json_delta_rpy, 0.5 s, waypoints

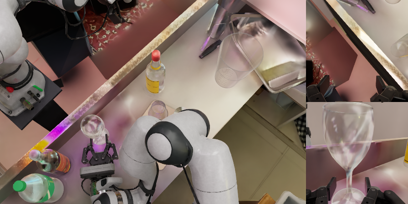R 23 63 58, 66 74 -12, 74 -67 1, 57. L 407 254 303, 29 -14 -95, -70 -71 -11, 86. Camera -26 -257 1213, 25 21 -95, 64 -77 0

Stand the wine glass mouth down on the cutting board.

{"right": {"position": {"x": 12.6, "y": 18.3, "z": -5.3}, "rotation": {"roll": 0.3, "pitch": 0.4, "yaw": -0.4}}, "left": {"position": {"x": -0.4, "y": 0.2, "z": -0.1}, "rotation": {"roll": -0.1, "pitch": -0.1, "yaw": -0.4}}}
